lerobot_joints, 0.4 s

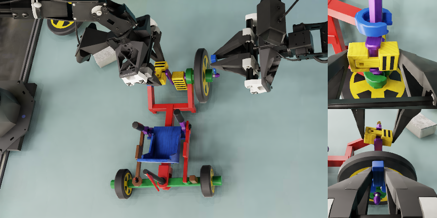R joints -30 -1 68 -37 -56 12, 84 -120 123, 0 97 -25, 100 1 2, 11. L joints 16 16 11 -19 50 -155, 83 14 90, -15 -27 -95, 99 0 -16, 51. Camera -244 -205 707, 34 29 -89, 10 -96 -27
{"right_j1.pos": -29.8, "right_j2.pos": -1.5, "right_j3.pos": 68.4, "right_j4.pos": -36.8, "right_j5.pos": -56.2, "right_j6.pos": 12.1, "right_grip.pos": 16, "left_j1.pos": 16.1, "left_j2.pos": 16.5, "left_j3.pos": 10.9, "left_j4.pos": -19.0, "left_j5.pos": 50.4, "left_j6.pos": -154.5, "left_grip.pos": 75}

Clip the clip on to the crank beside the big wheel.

{"right_j1.pos": -28.7, "right_j2.pos": 1.8, "right_j3.pos": 67.9, "right_j4.pos": -34.6, "right_j5.pos": -58.2, "right_j6.pos": 10.2, "right_grip.pos": 0, "left_j1.pos": 16.1, "left_j2.pos": 16.5, "left_j3.pos": 10.9, "left_j4.pos": -19.0, "left_j5.pos": 50.4, "left_j6.pos": -154.5, "left_grip.pos": 58}
